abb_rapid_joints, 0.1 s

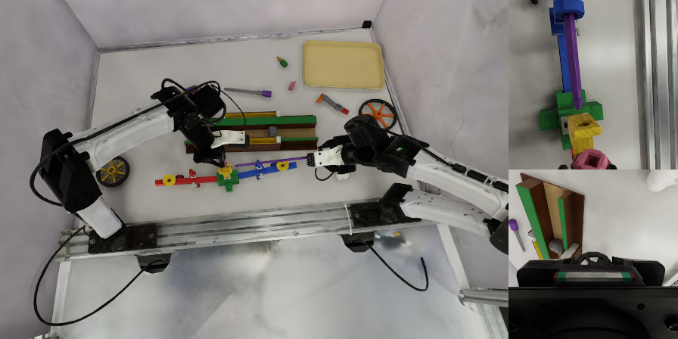R joints 41 51 30 -31 -9 -56, 172 -217 114, 35 51 -79, -90 -4 -43, 46. L joints -51 103 85 -66 25 39, 169 80 148, -26 -33 -91, -96 7 26, 23. Camera -145 5 885, 36 -2 -93, -9 -100 -2
T_ROB_R: MoveAbsJ [41.0,51.2,29.8,-31.3,-8.8,-55.5], vmax, fine, tool0;
T_ROB_R: g_MoveTo 45.5;
T_ROB_L: MoveAbsJ [-51.3,103.0,85.1,-66.1,24.8,39.2], vmax, fine, tool0;
T_ROB_L: g_MoveTo 22.7;

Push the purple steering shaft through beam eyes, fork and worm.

T_ROB_R: MoveAbsJ [41.0,51.2,29.9,-31.4,-8.8,-55.5], vmax, fine, tool0;
T_ROB_R: g_MoveTo 0.6;
T_ROB_L: MoveAbsJ [-51.4,102.8,85.2,-66.3,24.7,39.2], vmax, fine, tool0;
T_ROB_L: g_MoveTo 17.6;
